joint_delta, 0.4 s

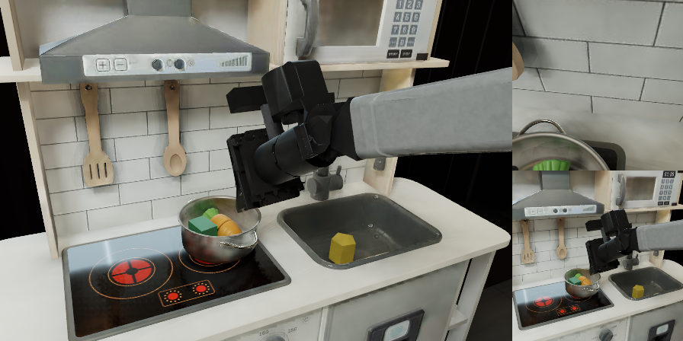R joints 9 96 74 -13 2 1, 466 65 123, 82 9 -57, 11 -99 0, 32. Camera -21 300 421, 82 -40 -41, -42 -90 5

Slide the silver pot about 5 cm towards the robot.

R493525506505501503501
